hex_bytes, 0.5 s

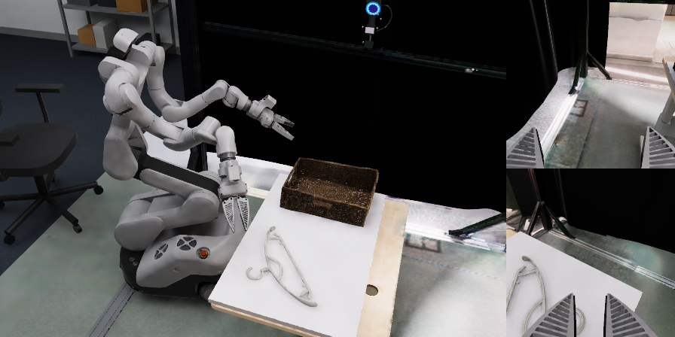R -48 1088 1229, 17 63 -76, -98 0 -22, 34. L 188 1145 1998, 85 52 -8, -10 0 -100, 118. Base. Camera 1272, 0 56 83, 100 0 0

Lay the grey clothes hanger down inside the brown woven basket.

800800800800800800B698008008008008008000399148A9852
